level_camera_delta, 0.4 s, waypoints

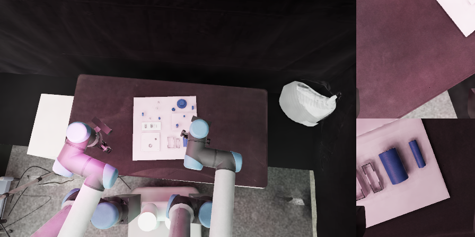R 93 1231 215, 1 100 1, 94 0 -34, 85. L -349 1140 186, -1 100 3, 78 2 -63, 85. Camera 1445, 1 97 26, 100 -1 0

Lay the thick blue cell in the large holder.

R424610516498457500500 L500500500
